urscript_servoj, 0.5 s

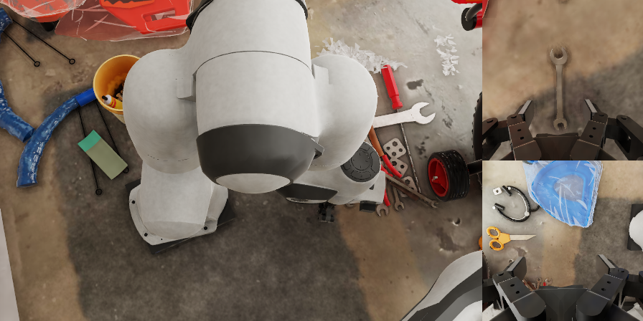R joints -1 -41 1 -154 0 112 45, 326 -211 320, -1 -2 -100, -100 0 1, 85. L joints -26 5 1 -173 0 179 -38, 263 90 24, 0 0 -100, -54 -84 0, 62. Camera 16 -5 1072, 10 23 -97, 92 -40 0
servoj([-0.0177, -0.7135, 0.0139, -2.6799, -0.0033, 1.9517, 0.7820]) # right
rq_move(0) # right
servoj([-0.4454, 0.0935, 0.0178, -3.0263, 0.0085, 3.1180, -0.6550]) # left
rq_move(69) # left

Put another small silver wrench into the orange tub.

servoj([-0.4291, 0.1259, 0.0037, -3.0223, -0.0139, 3.1479, -0.6197]) # left
rq_move(68) # left
